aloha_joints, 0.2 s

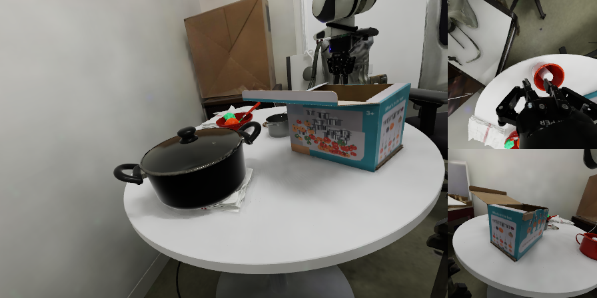R joints -31 54 -3 -73 3 126 -95, 627 -403 114, 0 0 -100, -87 49 0, 44. Camera 193 471 313, 77 -49 -40, -60 -77 -21
[-0.537, 0.943, -0.054, -1.269, 0.061, 2.202, -1.657, 0.49]

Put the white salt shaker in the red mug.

[-0.536, 0.942, -0.055, -1.276, 0.058, 2.211, -1.647, 0.46]
